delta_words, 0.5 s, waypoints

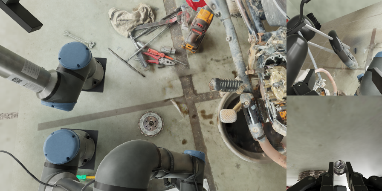R 103 1149 -30, -48 71 51, -75 -4 -65, 21. L -133 243 94, 72 36 -60, -69 51 -52, 88. Camera 1193, 0 97 24, 100 0 0

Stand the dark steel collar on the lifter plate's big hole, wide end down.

R left 9 up 27 away 33 tipnear 14 cw 5 tipright 4 close 20 L right 0 tipaway 0
